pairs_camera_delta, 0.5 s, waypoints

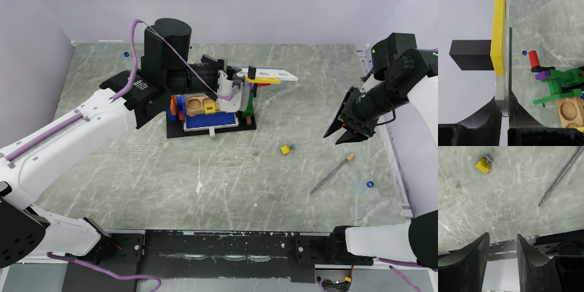R 286 -27 596, -11 25 96, 85 53 -4, 30. L 43 -167 542, 89 -17 43, -8 86 50, 6. Camera 720, 0 -39 -92

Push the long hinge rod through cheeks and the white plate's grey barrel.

R: position x=+109 y=+30 z=+90 rotation rx=-11.1 ry=+7.6 rz=+16.8 grip=+1 | L: position x=-103 y=-53 z=+48 rotation rx=-45.3 ry=+5.6 rz=-7.8 grip=-6
